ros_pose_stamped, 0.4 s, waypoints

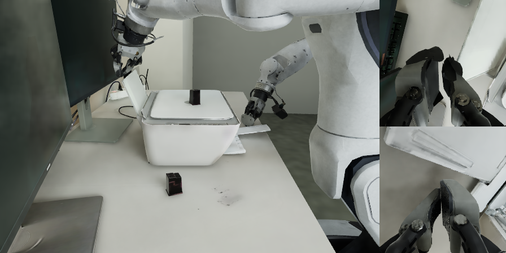R 201 -300 22, 40 37 -84, 61 58 54, 0. L 635 -69 264, 46 -26 -85, -86 -37 -36, 0. Camera 384 705 393, 5 -93 -36, -100 -6 1
right_pose: {position: {x: 0.2010, y: -0.2996, z: 0.0218}, orientation: {x: 0.382, y: 0.880, z: 0.257, w: 0.113}}
right_gripper: {position: 0.0000}
left_pose: {position: {x: 0.6347, y: -0.0690, z: 0.2636}, orientation: {x: -0.781, y: 0.559, z: -0.275, w: 0.031}}
left_gripper: {position: 0.0000}

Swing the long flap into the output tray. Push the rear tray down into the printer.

right_pose: {position: {x: 0.1882, y: -0.2502, z: 0.0218}, orientation: {x: 0.443, y: 0.851, z: 0.252, w: 0.129}}
left_pose: {position: {x: 0.6198, y: -0.0698, z: 0.2286}, orientation: {x: -0.784, y: 0.565, z: -0.258, w: 0.005}}
